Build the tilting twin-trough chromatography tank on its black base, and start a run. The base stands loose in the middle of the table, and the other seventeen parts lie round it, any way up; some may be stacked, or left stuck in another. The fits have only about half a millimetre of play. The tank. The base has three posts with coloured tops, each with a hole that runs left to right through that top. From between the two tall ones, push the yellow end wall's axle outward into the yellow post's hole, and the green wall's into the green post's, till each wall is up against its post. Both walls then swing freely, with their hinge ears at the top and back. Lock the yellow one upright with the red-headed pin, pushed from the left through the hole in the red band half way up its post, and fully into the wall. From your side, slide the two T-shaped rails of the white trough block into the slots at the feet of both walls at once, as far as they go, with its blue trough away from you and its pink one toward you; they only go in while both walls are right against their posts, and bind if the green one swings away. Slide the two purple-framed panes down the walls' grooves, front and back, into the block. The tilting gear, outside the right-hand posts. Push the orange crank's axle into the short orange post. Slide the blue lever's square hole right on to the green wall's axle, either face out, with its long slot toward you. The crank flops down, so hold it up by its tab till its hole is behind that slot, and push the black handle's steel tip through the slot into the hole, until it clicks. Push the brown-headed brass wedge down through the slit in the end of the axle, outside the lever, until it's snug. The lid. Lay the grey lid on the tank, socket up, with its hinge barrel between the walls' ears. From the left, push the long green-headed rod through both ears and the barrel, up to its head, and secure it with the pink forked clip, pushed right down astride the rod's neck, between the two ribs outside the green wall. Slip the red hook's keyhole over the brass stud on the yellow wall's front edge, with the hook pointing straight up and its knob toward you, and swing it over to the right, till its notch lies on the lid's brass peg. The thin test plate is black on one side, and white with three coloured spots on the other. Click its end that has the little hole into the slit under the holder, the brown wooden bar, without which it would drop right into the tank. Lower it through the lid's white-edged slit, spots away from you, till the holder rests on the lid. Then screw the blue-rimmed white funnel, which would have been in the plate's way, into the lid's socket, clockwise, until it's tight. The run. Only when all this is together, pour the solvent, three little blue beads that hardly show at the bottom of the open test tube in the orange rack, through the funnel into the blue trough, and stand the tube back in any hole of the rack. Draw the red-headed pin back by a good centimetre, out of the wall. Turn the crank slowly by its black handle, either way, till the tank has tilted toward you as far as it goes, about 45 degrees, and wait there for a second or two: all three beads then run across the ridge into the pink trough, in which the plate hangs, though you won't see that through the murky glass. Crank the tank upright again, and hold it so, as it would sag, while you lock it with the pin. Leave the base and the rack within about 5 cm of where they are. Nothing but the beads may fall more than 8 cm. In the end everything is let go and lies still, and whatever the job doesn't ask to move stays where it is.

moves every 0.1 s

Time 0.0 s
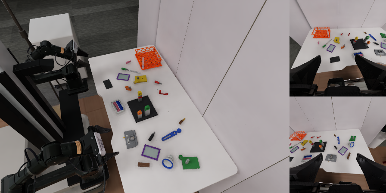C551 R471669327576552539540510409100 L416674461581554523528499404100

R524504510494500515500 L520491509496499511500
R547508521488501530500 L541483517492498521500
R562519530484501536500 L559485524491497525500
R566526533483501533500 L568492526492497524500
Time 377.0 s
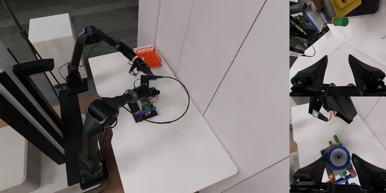C551 R503697419501579561600497502071 L514694447567531432523578558060

R495499501501483501500
R496499501501494502500
R498499502
R498499503
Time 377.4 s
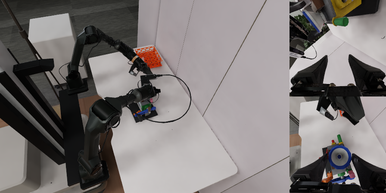C551 R502697419494579561599498512071 L514694447567531432523578558060

R499499503
R499499502
hold
hold
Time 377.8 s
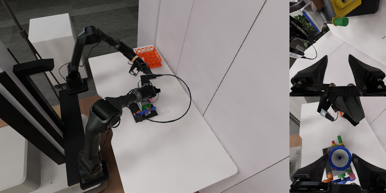C551 R502696420494578562599498512071 L514694447567531432523578558060

R500500500500500500460
R501500500500500500460
R501500500500500500460
R501500500500500500460
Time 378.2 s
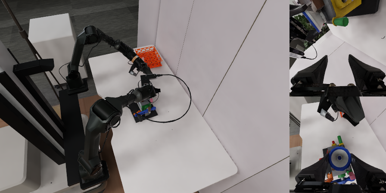C551 R502696420493578562599499512060 L514694447567531432523578558060

R500500500500501500460
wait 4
R500500500502508501490
R500499501503515502490
R501499500503521501490
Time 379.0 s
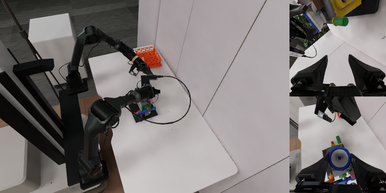C551 R503696420498577564600500503060 L514694447567531432523578558060

R501500501502523500490
R501500501501523500490
R502499501501523499490
R502499500501524499490
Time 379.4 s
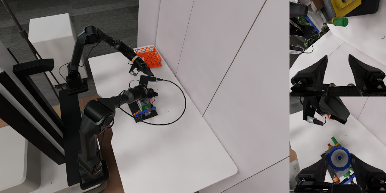C551 R503696420514577563598500478060 L514694447567531432523578558060

R502500500502524500490
R502499500502525500490
R500500500500500500490
R500500500500500500490
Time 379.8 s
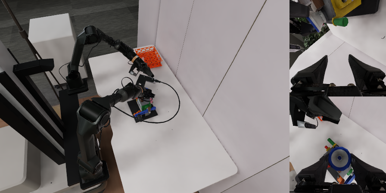C551 R503696419526577558592499461060 L514694447567531432523578558060

R499500500500496500490
hold
hold
hold
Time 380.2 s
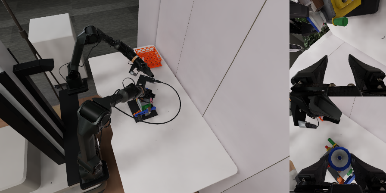C551 R503696419524577559593500462060 L514694447567531432523578558060

hold
R499500501501501499490
R499500501503503499490
R500500500503509500490
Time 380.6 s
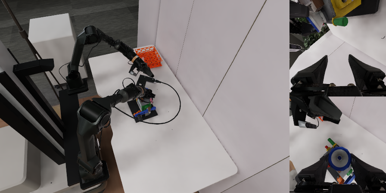C551 R503696419525576560592500462060 L514694447567531432523578558060

R501500501503513500490
R500500500500500500490
R500500500500500500490
hold
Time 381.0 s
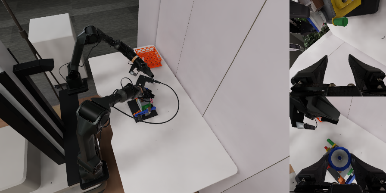C551 R503696419528576559591499458060 L514694447567531432523578558060

hold
hold
hold
R500500500500500500514
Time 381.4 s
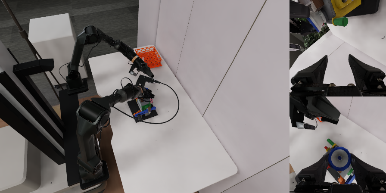C551 R503696419528576559591499458060 L514694447567531432523578558060

R500500500500500500514
R500500500500500500512
hold
hold
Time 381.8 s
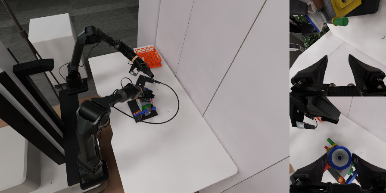C551 R503696419527576558591499458072 L514694447567531432523578558060

hold
R498493494
R496486488
R493476480
R490469474
R493477481
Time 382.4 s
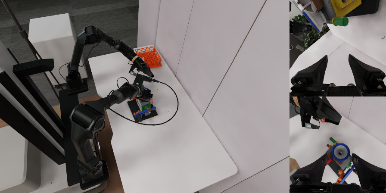C551 R500689414527576559592499460072 L514694447567531432523578558060

R497488488
R501497494
R501500496
R501499496
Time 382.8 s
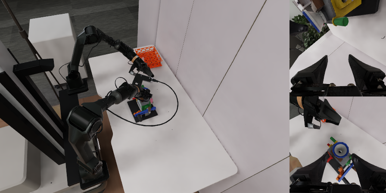C551 R499688413527576559592499460072 L514694447567531432523578558060

R502499497
R502498497
R501499499
hold
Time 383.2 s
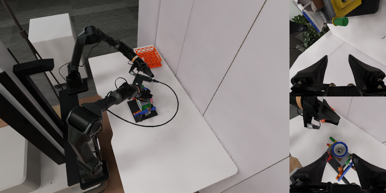C551 R500687412527576559591499459072 L514694447567531432523578558060

hold
hold
R499503502499509500500
R499502504500513500500
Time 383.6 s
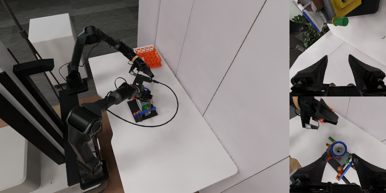C551 R501688411530577557589499454072 L514694447567531432523578558060

R499504507500520500500
R499503509501517499500
R500506511501524499500
R501509512500529499500
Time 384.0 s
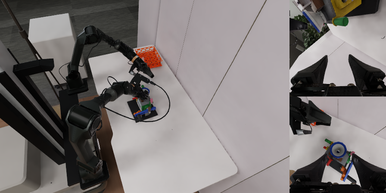C551 R501689413543576548576498435072 L514694447567531432523578558060

R506514514500529499500
R512518515501525499500
R513519513500514499500
R512517511500506500500
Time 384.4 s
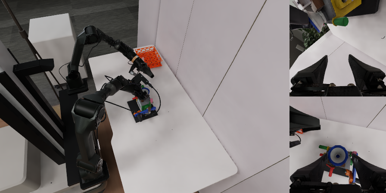C551 R504694416554576536557498418072 L514694447567531432523578558060

R506511508
R503506506
R502502506
R501501506
